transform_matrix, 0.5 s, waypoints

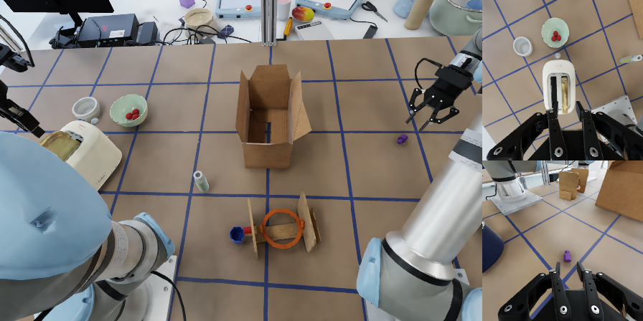R 546 -462 50, -51 49 -71, 70 71 0, 40. L 358 567 286, 0 1 -100, -41 -91 -1, 41. Camera 1 -2 775, 49 10 -87, 6 -100 -8
right matrix: -0.502 0.702 -0.505 0.546 0.498 0.712 0.495 -0.462 0.707 -0.003 -0.707 0.050; gripper: 0.040
left matrix: 0.912 -0.411 0.001 0.358 -0.411 -0.912 0.006 0.567 -0.002 -0.006 -1.000 0.286; gripper: 0.041

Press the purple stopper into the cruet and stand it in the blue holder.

right matrix: -0.454 0.702 -0.549 0.549 0.451 0.712 0.538 -0.464 0.768 -0.004 -0.640 0.050
left matrix: 0.911 -0.412 0.001 0.358 -0.412 -0.911 0.006 0.567 -0.002 -0.006 -1.000 0.286
